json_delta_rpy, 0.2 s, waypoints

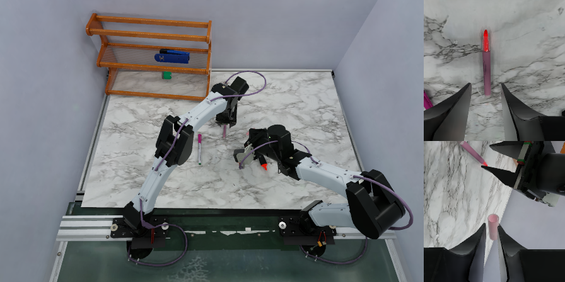R 328 -110 121, 66 57 -49, 37 31 87, 11. L 412 -17 48, 34 -4 -94, -10 -100 0, 34. Camera -171 52 941, 49 -1 -87, -1 -100 1

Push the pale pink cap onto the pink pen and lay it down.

{"right": {"grip": 0.00}, "left": {"position": {"x": 5.1, "y": -1.7, "z": -16.9}}}
